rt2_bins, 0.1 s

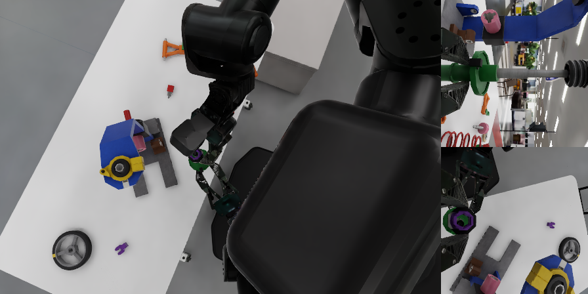R 256 -55 285, 18 45 -88, 95 -32 3, 37. L 248 -51 111, 82 -58 1, -58 -82 1, 25. Camera 161 16 958, 7 -16 -98, -93 -38 0

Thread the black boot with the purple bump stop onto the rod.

0 129 128 128 128 128 128 255 128 128 128 128 128 128 255
